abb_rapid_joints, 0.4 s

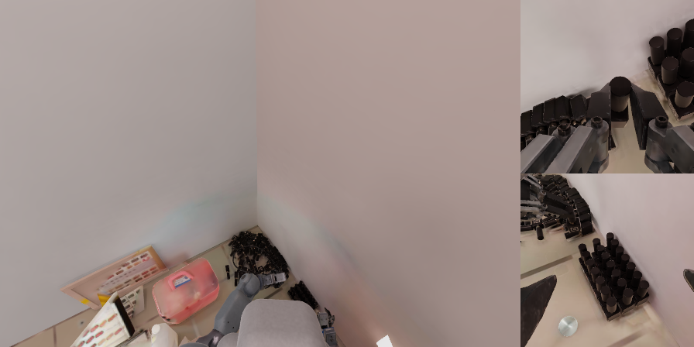R joints -115 71 27 123 12 -14 4, 297 -213 227, 80 11 -59, 15 -99 1, 101. L joints 54 -83 -3 -75 31 7 40, 483 -98 130, 40 -66 -64, -92 -26 -30, 15. Camera -50 33 1539, 68 3 -73, 4 -100 0
T_ROB_R: MoveAbsJ [-114.6,70.7,27.4,122.8,11.6,-13.6,4.2], vmax, fine, tool0;
T_ROB_R: g_MoveTo 101.4;
T_ROB_L: MoveAbsJ [54.0,-82.8,-2.5,-74.5,31.2,7.3,40.5], vmax, fine, tool0;
T_ROB_L: g_MoveTo 15.0;

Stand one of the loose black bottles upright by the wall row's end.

T_ROB_L: MoveAbsJ [55.7,-90.5,-7.2,-71.6,20.8,20.9,34.8], vmax, fine, tool0;
T_ROB_L: g_MoveTo 0.0;
